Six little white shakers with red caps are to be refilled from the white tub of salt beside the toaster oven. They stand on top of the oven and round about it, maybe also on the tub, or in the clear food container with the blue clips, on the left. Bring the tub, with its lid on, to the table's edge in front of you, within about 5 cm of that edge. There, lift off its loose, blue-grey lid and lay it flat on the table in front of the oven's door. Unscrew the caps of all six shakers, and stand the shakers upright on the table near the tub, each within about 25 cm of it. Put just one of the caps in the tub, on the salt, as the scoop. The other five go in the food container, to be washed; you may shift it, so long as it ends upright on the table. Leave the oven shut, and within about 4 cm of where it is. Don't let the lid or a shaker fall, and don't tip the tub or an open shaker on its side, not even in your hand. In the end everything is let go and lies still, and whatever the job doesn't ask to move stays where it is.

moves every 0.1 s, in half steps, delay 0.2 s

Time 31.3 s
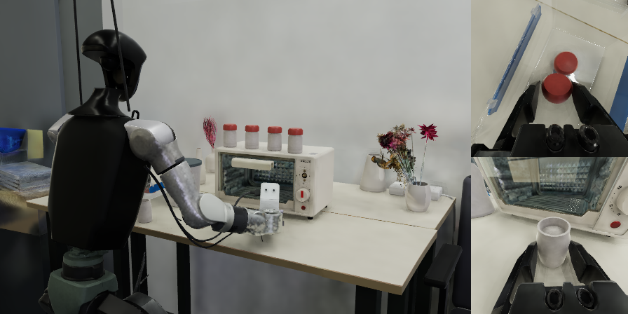C510 R521597558504521598600502495041e483573491 L422597633505582557600499492042e393560574

hold
hold
hold
R499502498500500500532 L498498501500500500514
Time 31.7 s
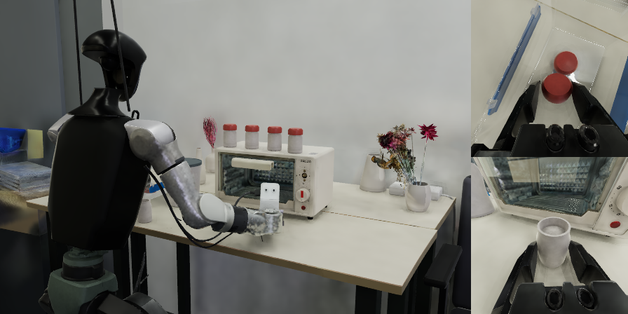C510 R522597558504521598600502495041e483573491 L422597633505582557600500491042e393560574

R499502498500500500532 L498498501500500500509
R499496503501498497522 L500500500500500500506
R500490506
R500490506
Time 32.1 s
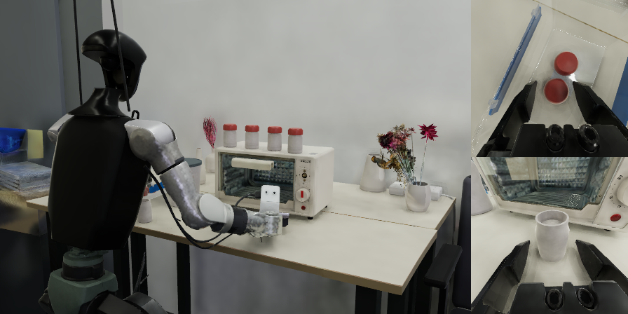C510 R522599557505523597600503494069e483573491 L422597633505582558600500491051e393560574

R500492506
R499494504
R499496503
hold
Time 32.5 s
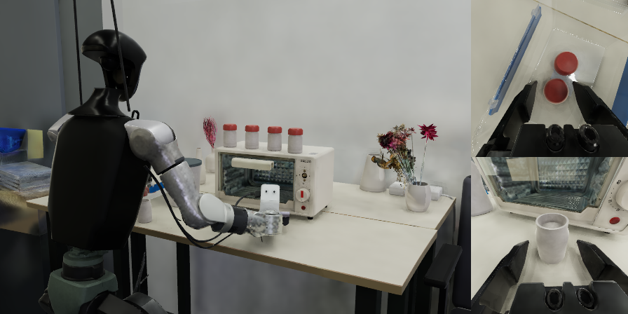C510 R522598558505522597600502495071e483573491 L422597633505582558600500491051e393560574

R499496496 L501488496
R499494490 L500476494
R499482475 L502452485501508497500
R501470462 L502436479501512497500
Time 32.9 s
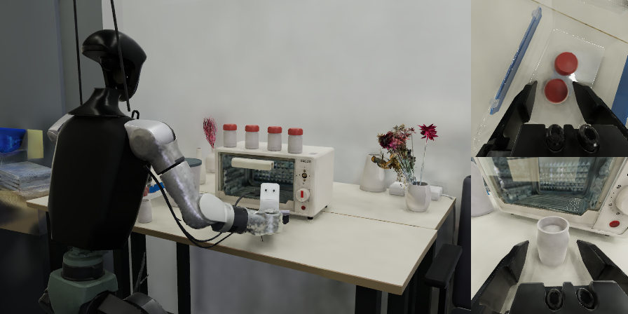C510 R521597558504522597600501496071e483573489 L422596633505582558600500491051e392560574

R497442463501502504489 L507434477506532492508
R492422469501502504489 L515444474509550487508
R471412501497500503466 L519458473514570483514
R454412529494498502472 L530472470516584478510
